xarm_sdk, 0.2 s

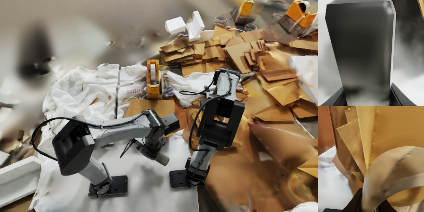R 230 -279 109, -8 19 -98, -9 -98 -18, 13. L 98 -28 69, -7 3 -100, 79 -61 -7, 40. Camera -185 -38 838, 56 -4 -82, -9 -100 -1
right.set_servo_cartesian([230.4, -278.8, 109.3, -169.7, 5.2, -4.5])
right.set_gripper_position(113)
left.set_servo_cartesian([97.8, -28.0, 68.8, -175.8, 1.1, 52.3])
left.set_gripper_position(347)

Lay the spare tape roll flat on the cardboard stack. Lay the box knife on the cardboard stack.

right.set_servo_cartesian([240.2, -282.4, 128.6, -171.4, 3.0, -4.6])
right.set_gripper_position(60)
left.set_servo_cartesian([132.9, -46.1, 105.4, -179.5, 2.5, 41.5])
left.set_gripper_position(304)
